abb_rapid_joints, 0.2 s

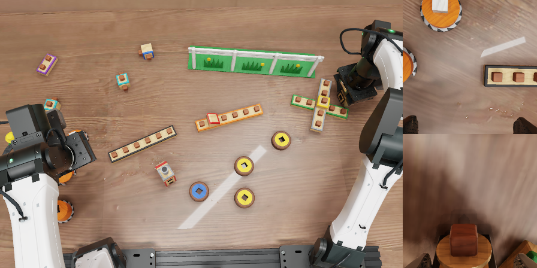R joints -16 136 111 -70 -2 59, 430 -374 27, -3 1 -100, -97 -26 3, 48. L joints 18 65 56 -60 5 -8, 240 314 164, 37 2 -93, 39 -91 14, 58. Camera 20 38 903, 33 -1 -94, -2 -100 0
T_ROB_R: MoveAbsJ [-16.1,135.6,111.1,-69.7,-2.0,59.2], vmax, fine, tool0;
T_ROB_R: g_MoveTo 47.5;
T_ROB_L: MoveAbsJ [18.2,65.4,55.6,-59.6,4.7,-7.7], vmax, fine, tool0;
T_ROB_L: g_MoveTo 57.5;

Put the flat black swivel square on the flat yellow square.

T_ROB_R: MoveAbsJ [-16.3,135.8,110.7,-69.2,-2.0,58.5], vmax, fine, tool0;
T_ROB_R: g_MoveTo 46.3;
T_ROB_L: g_MoveTo 57.7;
